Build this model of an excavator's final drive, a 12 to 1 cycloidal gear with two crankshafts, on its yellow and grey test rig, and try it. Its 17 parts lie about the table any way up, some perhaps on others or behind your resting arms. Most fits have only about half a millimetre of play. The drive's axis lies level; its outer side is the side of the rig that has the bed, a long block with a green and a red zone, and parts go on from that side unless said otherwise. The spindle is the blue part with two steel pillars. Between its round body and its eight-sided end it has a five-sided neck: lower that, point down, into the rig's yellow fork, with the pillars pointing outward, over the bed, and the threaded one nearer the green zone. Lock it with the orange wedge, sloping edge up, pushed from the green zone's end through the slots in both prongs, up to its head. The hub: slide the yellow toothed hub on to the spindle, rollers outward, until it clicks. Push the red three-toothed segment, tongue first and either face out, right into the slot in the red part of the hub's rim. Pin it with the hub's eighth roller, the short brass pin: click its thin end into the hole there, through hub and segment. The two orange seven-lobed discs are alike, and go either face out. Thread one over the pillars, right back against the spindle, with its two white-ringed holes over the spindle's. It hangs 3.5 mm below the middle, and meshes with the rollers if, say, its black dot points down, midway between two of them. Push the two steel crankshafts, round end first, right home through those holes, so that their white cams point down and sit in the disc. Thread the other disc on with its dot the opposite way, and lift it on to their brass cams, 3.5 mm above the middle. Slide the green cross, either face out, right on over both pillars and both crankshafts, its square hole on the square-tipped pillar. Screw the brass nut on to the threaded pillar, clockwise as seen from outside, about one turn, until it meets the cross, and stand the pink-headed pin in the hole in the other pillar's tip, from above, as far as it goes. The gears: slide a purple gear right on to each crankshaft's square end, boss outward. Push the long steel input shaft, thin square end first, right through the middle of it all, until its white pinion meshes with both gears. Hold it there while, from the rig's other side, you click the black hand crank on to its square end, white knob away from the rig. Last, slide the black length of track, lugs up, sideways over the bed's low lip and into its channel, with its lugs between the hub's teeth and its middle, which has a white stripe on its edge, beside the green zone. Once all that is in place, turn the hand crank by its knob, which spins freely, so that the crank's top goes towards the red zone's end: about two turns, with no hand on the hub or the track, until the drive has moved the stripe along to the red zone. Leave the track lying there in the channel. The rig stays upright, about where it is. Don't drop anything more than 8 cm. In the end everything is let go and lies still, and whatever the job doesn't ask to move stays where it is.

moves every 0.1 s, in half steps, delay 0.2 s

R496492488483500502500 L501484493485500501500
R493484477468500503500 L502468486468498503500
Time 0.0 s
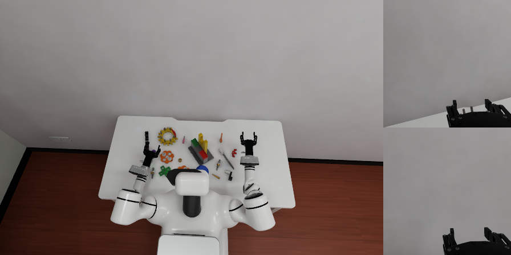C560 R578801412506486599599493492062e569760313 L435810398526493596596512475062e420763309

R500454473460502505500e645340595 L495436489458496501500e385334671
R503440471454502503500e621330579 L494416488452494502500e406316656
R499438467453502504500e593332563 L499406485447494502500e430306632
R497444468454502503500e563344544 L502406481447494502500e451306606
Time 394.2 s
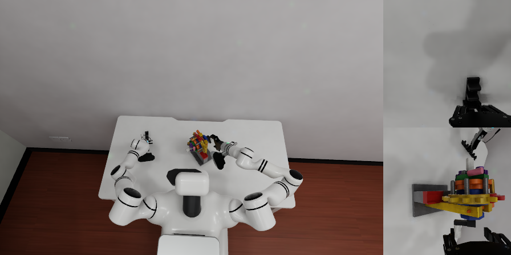C560 R523798396464572559462430561061e598736317 L416843418491586550401497487021e413750329

L497502499500500500480
hold
hold
hold
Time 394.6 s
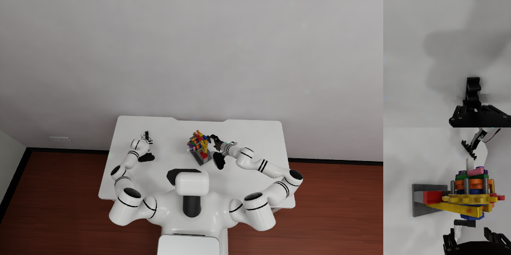C560 R523798396464572559462430561061e598736317 L416843418491586550401497487021e413750329

hold
L500488500
L500478500
L496458502
L496446500
L495464503
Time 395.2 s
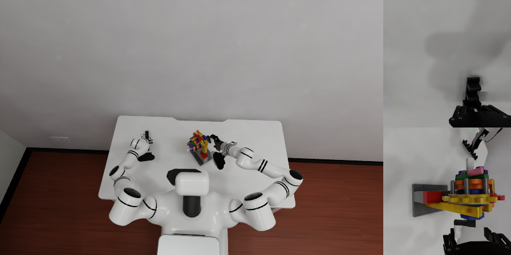C560 R523798396464572559462430561061e598736317 L416839418492587549401498487021e411749328

L494488501
L496500497
hold
hold
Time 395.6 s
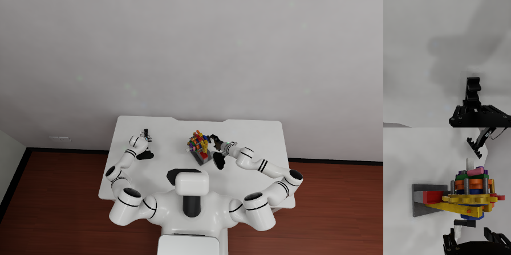C560 R523798396464572559462430561061e598736317 L416835418491586550401498487021e409749327

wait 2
L519500479500490500490
L538500456500480500490
L556506442498480501490
L535506462498488501490
L535506462498488501490
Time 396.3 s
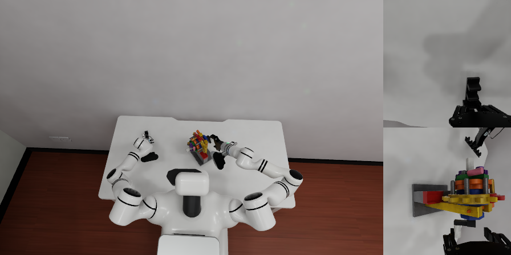C560 R523798396464572559462430561061e598736317 L420834413486586549403498476021e410751325

L538504451500480500490
L558508441499480498490
L537506463497488499490
L537504463497488499490
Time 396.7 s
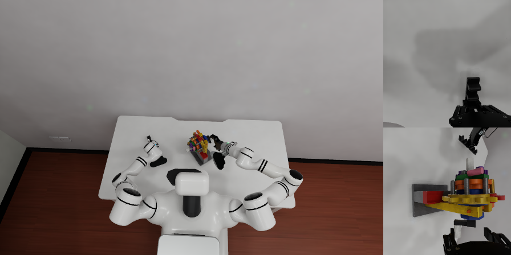C560 R523798396464572559462430561061e598736317 L428835402479586546408498461021e416757321

L540500455500480500490
L559504443499480498490
L537504463498488501490e519502506
L537504463498488501490e516496514
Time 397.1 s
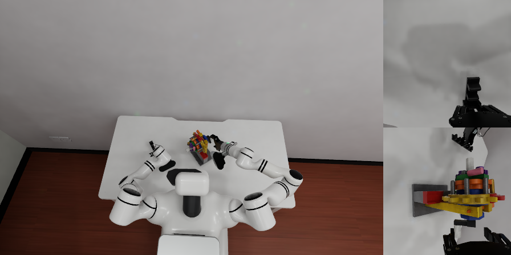C560 R523798396464572559462430561061e598736317 L436835393473587542414498449021e423760320

L539500458501480502490
L555502445500480500490
L541502466499490498490
L536502466497488499490e523492518
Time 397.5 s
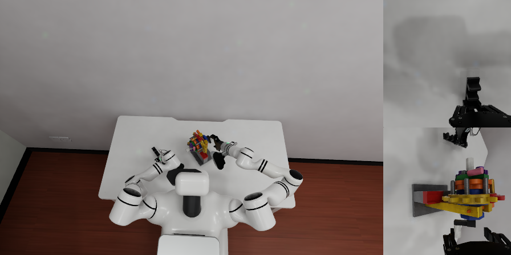C560 R523798396464572559462430561061e598736317 L443835384467586538422498437021e429761321

L537500459500480500490e530490523
L543500460499486503490
L535502464498488501490
L523500479
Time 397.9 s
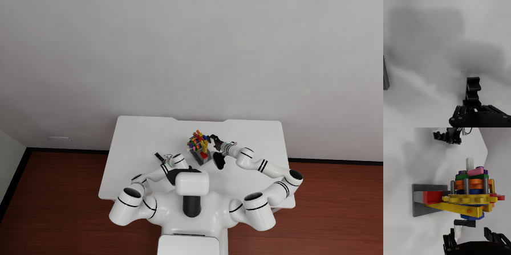C560 R523798396464572559462430561061e598736317 L450836377463587533430498428021e435760322

L512510492e501488520
L506520495500498500490e497484524
L504518498
L504512500
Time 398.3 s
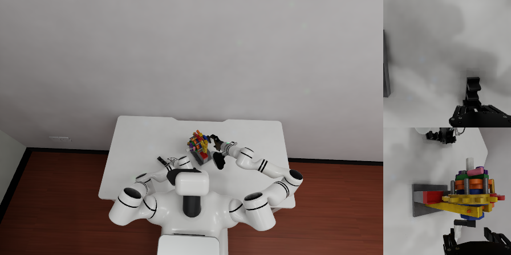C560 R523798396464572559462430561061e598736317 L453838373462587531433498426021e438760323

L506512499
L504514500e499486521
L504514500e498482526
L498506505
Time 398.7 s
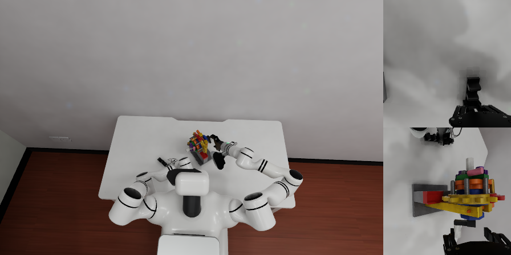C560 R523798396464572559462430561061e598736317 L454841372462587531434498425021e439759325

L499506503
L501510502
L502508499e502490513
L504502498e502490513
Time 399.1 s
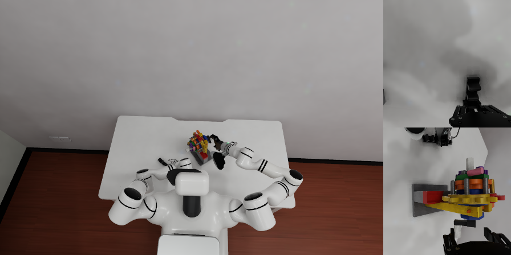C560 R523798396464572559462430561061e598736317 L453843373462587531433498426021e438757327

hold
hold
hold
L501500502500500500514
